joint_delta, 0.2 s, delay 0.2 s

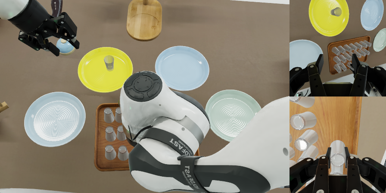R joints 29 1 29 -137 -1 138 144, 256 12 58, 1 -1 -100, -99 -11 -1, 27. L joints -32 -20 14 -134 -25 123 -7, 453 221 235, 4 -45 -89, 7 -89 46, 62. Camera -16 3 850, 49 1 -87, 6 -100 2

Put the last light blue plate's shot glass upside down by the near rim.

R503528501519490507510473 L500500500500500501500501
